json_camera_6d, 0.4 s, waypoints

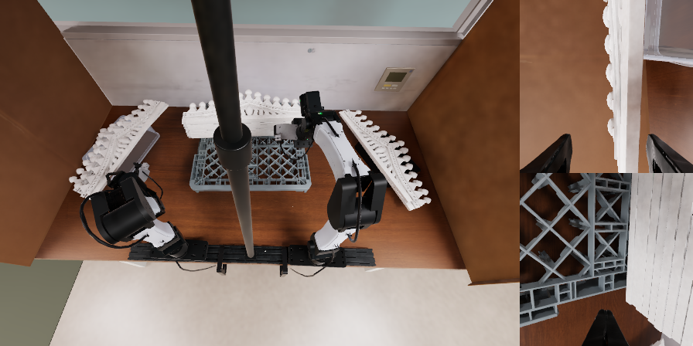R 135 -138 830, -14 1 99, -4 -100 0, 0. L -542 23 811, -87 -33 37, 15 54 83, 47. Camera 863, 0 -50 -86
{"right": {"position": [0.135, -0.138, 0.830], "rotation": [-0.989, 0.039, -0.145, -0.040, -0.999, 0.000], "gripper": 0.000}, "left": {"position": [-0.542, 0.023, 0.811], "rotation": [0.477, -0.775, 0.415, 0.153, 0.538, 0.829], "gripper": 0.047}}

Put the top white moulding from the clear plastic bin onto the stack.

{"right": {"position": [0.135, -0.138, 0.830], "rotation": [-0.988, 0.040, -0.146, -0.041, -0.999, 0.001], "gripper": 0.000}, "left": {"position": [-0.552, 0.030, 0.821], "rotation": [0.460, -0.778, 0.428, 0.170, 0.550, 0.818], "gripper": 0.046}}
